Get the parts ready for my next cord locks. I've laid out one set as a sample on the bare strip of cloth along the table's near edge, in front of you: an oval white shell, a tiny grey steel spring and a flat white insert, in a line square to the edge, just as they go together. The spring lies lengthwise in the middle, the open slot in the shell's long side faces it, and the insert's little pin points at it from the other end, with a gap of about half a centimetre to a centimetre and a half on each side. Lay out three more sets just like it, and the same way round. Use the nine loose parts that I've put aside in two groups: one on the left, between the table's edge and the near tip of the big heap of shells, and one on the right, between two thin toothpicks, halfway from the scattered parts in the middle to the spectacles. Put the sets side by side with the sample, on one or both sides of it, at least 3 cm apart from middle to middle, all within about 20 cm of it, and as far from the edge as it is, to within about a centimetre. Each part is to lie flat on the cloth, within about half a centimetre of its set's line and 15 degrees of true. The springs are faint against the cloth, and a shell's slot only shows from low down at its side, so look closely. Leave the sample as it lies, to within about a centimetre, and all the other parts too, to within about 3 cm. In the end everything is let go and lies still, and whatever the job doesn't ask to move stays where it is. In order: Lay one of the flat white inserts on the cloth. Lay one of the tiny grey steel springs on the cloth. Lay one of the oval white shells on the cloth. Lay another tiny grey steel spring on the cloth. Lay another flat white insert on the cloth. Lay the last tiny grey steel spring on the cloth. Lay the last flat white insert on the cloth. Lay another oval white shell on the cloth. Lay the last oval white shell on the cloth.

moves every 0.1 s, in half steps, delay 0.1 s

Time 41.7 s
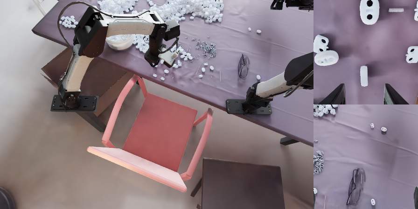C568 R615626393503586550600499497098 L495697382496600499457498410038

hold
hold
hold
hold
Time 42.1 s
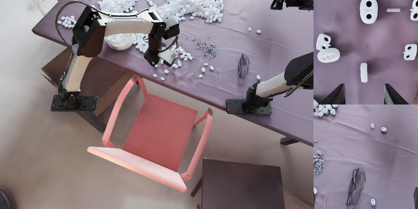C568 R615626393503586550600499497098 L495696382498600499456498410038

hold
L502510502502498498492
L506518503503496494492
L503522506
L501520508500496502500
L503514508
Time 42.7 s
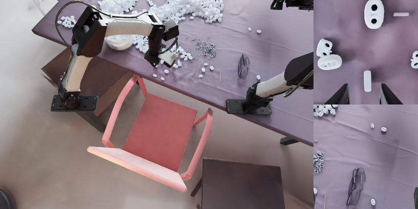C568 R615626393503586550600499497098 L496699383500600500457500410031

L505516509
L507516509
L507516509
L508514513
L512512516500498500500
L514510518
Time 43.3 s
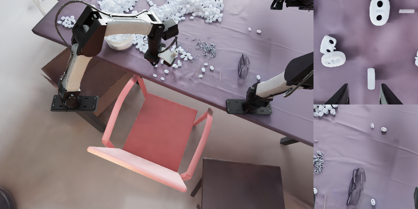C568 R615626393503586550600499497098 L496698384501600500458501409031

L512510518500500500500
L512508514
L509508509500500500500
L509510507
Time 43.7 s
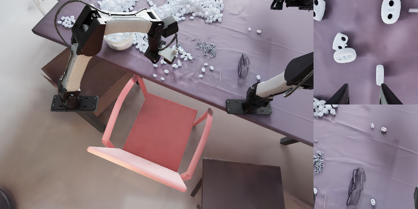C568 R615626393503586550600499497098 L496697386503600501458502409031

L509510505
L509510505
L509512505
L509510505
L509512505
L507512505
L504514503
L500512500
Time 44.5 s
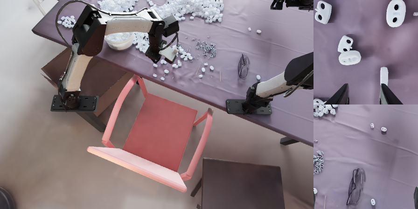C568 R615626393503586550600499497098 L497697387503600502458503409031

L500506500
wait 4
L498500488
L493500475497500504500
L492502473
L488504472
L487510474497500506500
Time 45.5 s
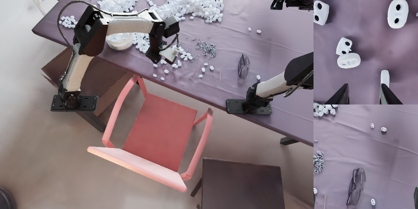C568 R615626393503586550600499497098 L497699387502600501458502409031

L489514476497500508500
L496510483
L498512486
L501510492
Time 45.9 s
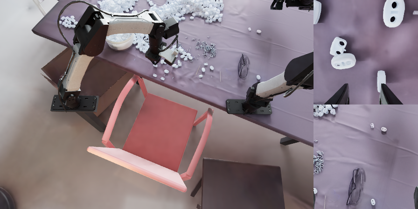C568 R615626393503586550600499497098 L497700386501600501458501409031

L503508496500500502500
L504508503
L501506508500500500500
L503506508
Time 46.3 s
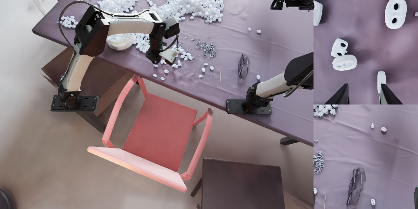C568 R615626393503586550600499497098 L497700386501600500458501409031

L503504508500500500500
L503502508
L499500506502500500500
L495496495
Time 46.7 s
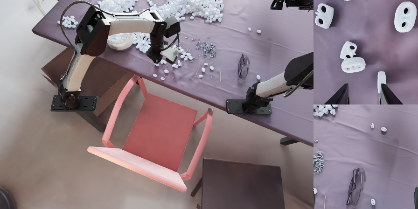C568 R615626393503586550600499497098 L498700388502600501458502409031

L490492487
L487492478
L484492468499500504500
L484492472
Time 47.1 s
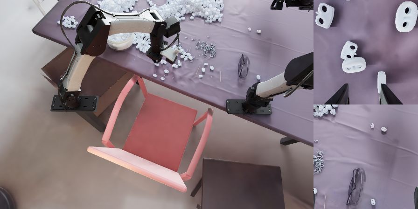C568 R615626393503586550600499497098 L498700388502600501458502409031

L485492476
L487492478
L487492478
L487492478
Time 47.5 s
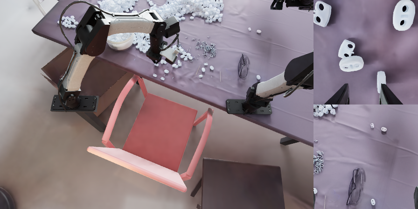C568 R615626393503586550600499497098 L498700387502600501458501409031

L492492483
L497492492
L498492500
L500492502
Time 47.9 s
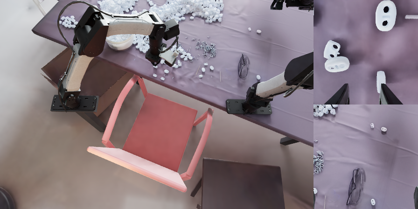C568 R615626393503586550600499497098 L497700384501600500458500409031

L499492504
L501492504
L501494504
L502498502
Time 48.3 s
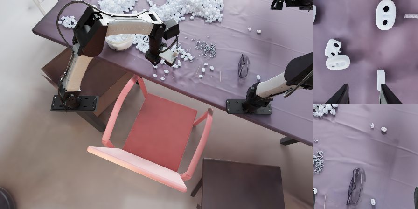C568 R615626393503586550600499497098 L497699385501600501459501409031

L502498502
hold
L502490502501500496500
L502482502503500494500
L497484490
L491492479500500500500
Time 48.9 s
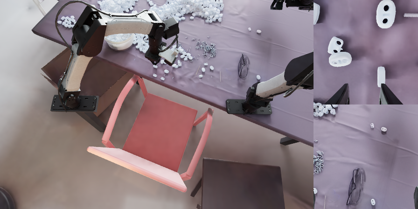C568 R615626393503586550600499497098 L496697385502600502459502409031

L493504479
L496514483497500504500
L497520494
L498526498497500504500
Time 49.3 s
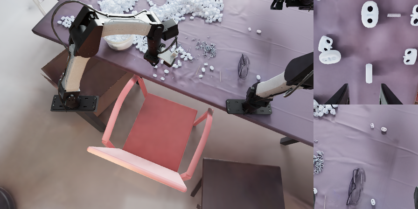C568 R615626393503586550600499497098 L495696382502600501458502409031

L498530500495500505500
L500534502495500505500
L502534502495500505500
L502534502495500505500
L502534502495500505500
L502534502495500505500
L502534502495500505500
L501526504
L505510505
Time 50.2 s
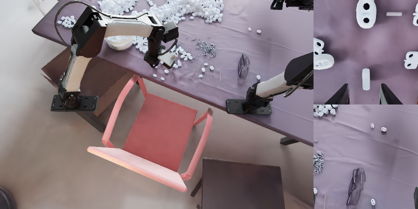C568 R615626393503586550600499497098 L494700381498600500458499409031

L507498505
L508496503
L504500501
hold
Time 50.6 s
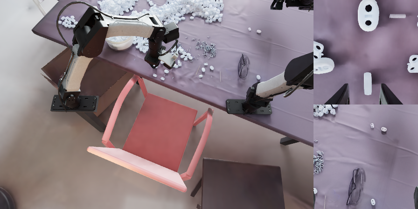C568 R615626393503586550600499497098 L495700382499600500458499409031

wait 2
L504502503
L505504509
L506504513500500498500
L504504517
L504502519
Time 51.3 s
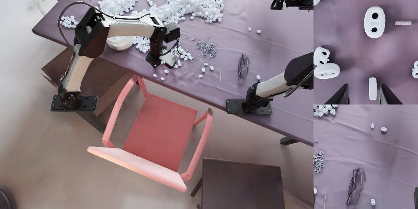C568 R615626393503586550600499497098 L497701382500600500458499409031

L503502523502500498500
L499502520
L500500518
L498500516
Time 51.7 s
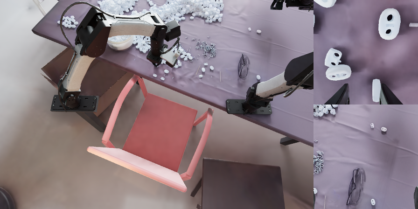C568 R615626393503586550600499497098 L498701385501600500458501409031

L496500512
L493498507502500500500
L491494505
L486490498
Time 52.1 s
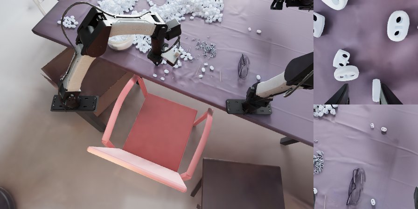C568 R615626393503586550600499497098 L499701386502600501458502409031

L483484490
L480484483
L477484479
L480480483
L487474488
L491472491
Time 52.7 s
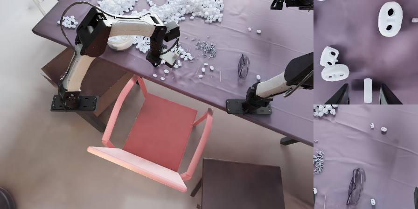C568 R615626393503586550600499497098 L497702385500600500458500409031

L489474490
L489476490
L491476491
L495478493
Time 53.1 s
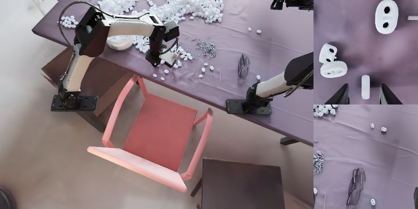C568 R615626393503586550600499497098 L497701384501600500458500409031

L497488496
L494498499
L494504501
L496502501
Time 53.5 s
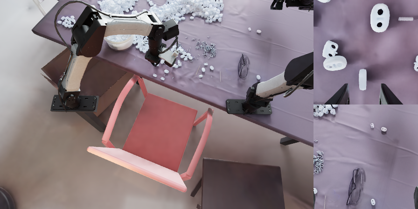C568 R615626393503586550600499497098 L497699383502600501458502409031

L498502502
hold
hold
L498488500496494497507
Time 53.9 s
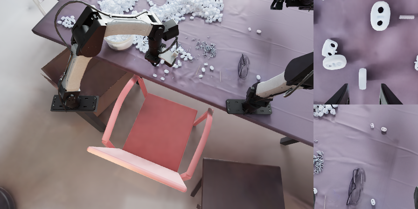C568 R615626393503586550600499497098 L496699384502600501458502409031

L498476498495488495507
L503472492487454474500
L508468489482422451500
L506474483482394435500
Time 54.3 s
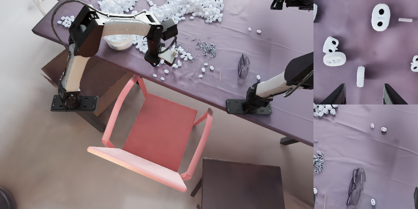C568 R615626393503586550600499497098 L496697383509600502468504405037

L498480482479380431500
L491494477483374431500
L487504474489370432500
L485516478502368438500
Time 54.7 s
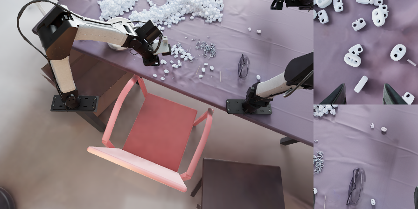C568 R615626393503586550600499497098 L498693381547586518526505404037

L480522487514362441500
L473528508520376456500
L466528526523388467500
L465530536519422482500
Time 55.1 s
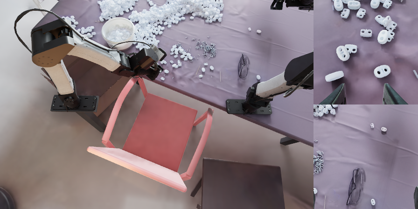C568 R615626393503586550600499497098 L499695374552568552574495433037

L468524530513450492500
L478510525508472497500
L486514516506484501500
L491518509503492504500
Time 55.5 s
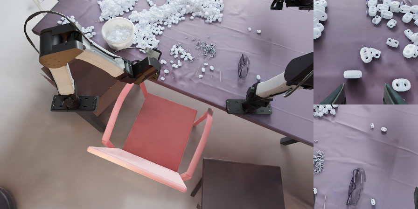C568 R615626393503586550600499497098 L496696377542561567588492453037

L493520507503494506500
L496518503501496506500
L500510502
hold
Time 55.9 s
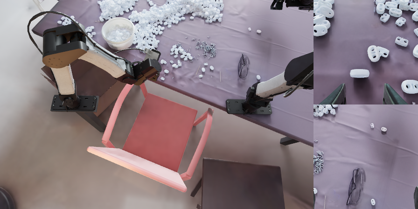C568 R615626393503586550600499497098 L495698377538561570590494456037

L504498501
L506496501
L506496501
L506496501
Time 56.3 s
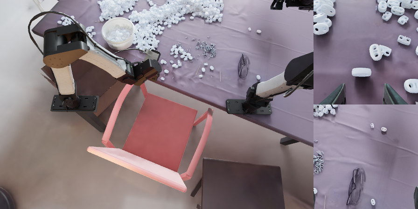C568 R615626393503586550600499497098 L494699377537561570590495456037

L508494501
L506496501
L504496501
hold
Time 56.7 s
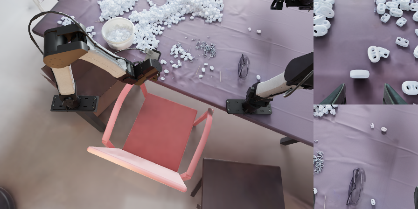C568 R615626393503586550600499497098 L495698378538561570590495456037

hold
L502508512502502502500
L503516525501504506500
L502520529501504508500
L502518529501502508500
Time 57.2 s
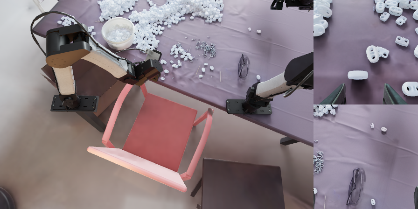C568 R615626393503586550600499497098 L495700378537561570590496456037

L505514523
L508512519499502504500
L504510519
L502508518
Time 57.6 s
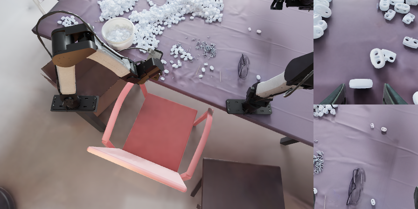C568 R615626393503586550600499497098 L496702381535562570590499456037

L500506514
L501504510
L501502508
L501502508
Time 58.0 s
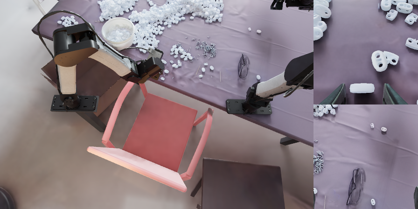C568 R615626393503586550600499497098 L496703382535562570590500456037

L501502508
L499502506
hold
hold
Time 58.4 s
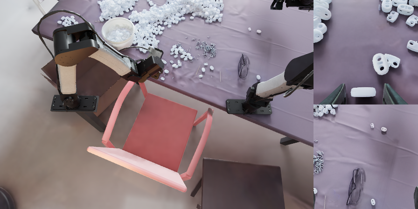C568 R615626393503586550600499497098 L496703383535562570589500455037

hold
hold
L498502500500500502477
L498502500500500502477
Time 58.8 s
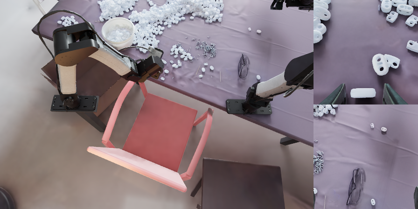C568 R615626393503586550600499497098 L496703383535562570589500455031

L500502498500500502488
L500502498500500502494
L500502498500500502494
L498502498500500502494
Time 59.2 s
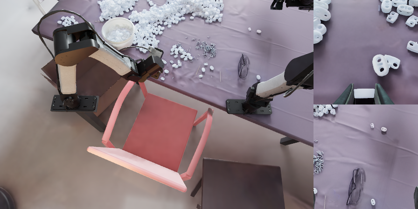C568 R615626393503586550600499497098 L496703383535562570589500455020

L498488498500500500504
L498474498
L501464496487500506500
L503454494475498509500
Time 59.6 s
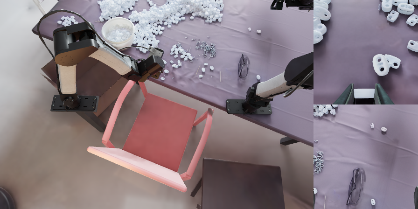C568 R615626393503586550600499497098 L496703383533565569589503455020

L515452492448498513500
L528448490428494513500
L544452488412490510500
L549478478403490513500
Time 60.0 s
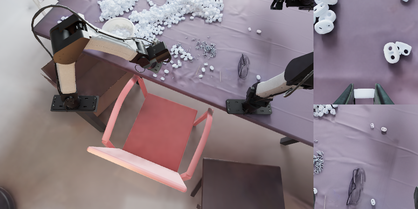C568 R615626393503586550600499497098 L493697382514587547589510455020

L542510469403492517500
L541516465409494516500
L538514471430496507500
L535514478452498498500
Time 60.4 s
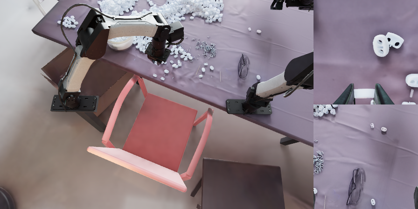C568 R615626393503586550600499497098 L496697380494600500591506458020

L523518481472500496500
L512522483482500498500
L504520488490500501500
L499516492494500503500
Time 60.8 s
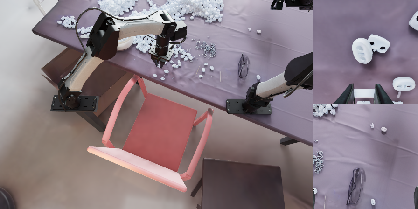C568 R615626393503586550600499497098 L499700378493599485591500458020

L499510496
L500506498
L502504498
L500504498
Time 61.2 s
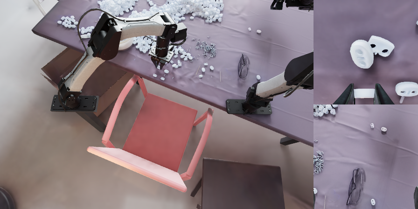C568 R615626393503586550600499497098 L499702377491598483591501458020

hold
L502504498
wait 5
L498500502
L496500503
L496500503
L496500503
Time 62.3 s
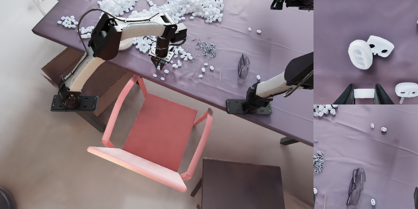C568 R615626393503586550600499497098 L499702377491598482591501458020

L496500501498500500518
L496500501498500500518
L496500501498500500511
hold
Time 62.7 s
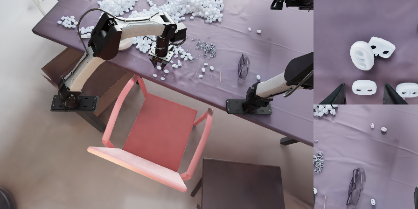C568 R615626393503586550600499497098 L499702378492598482591500458037

L502480502503500496500
L506462503505500493500
L505446507508500489500
L503428510512500483500
L464426527520502485478
L421430544526506487478
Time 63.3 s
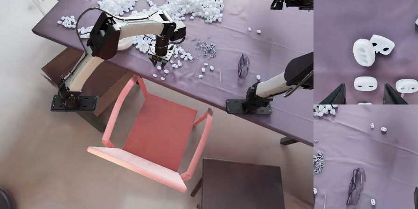C568 R615626393503586550600499497098 L498700378494598483591498458032

L375448560531508496488
L349466571536512503500
L361490560533516508500
L383504545532518514500
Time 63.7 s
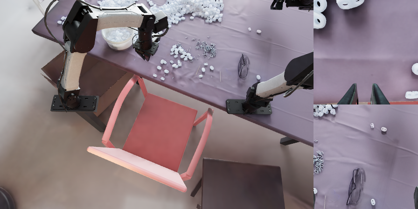C568 R615626393503586550600499497098 L480695387499600495590499457015

L428514525524518515500
L457516508518516515500
L481500508515512508500
L487490506511506506500
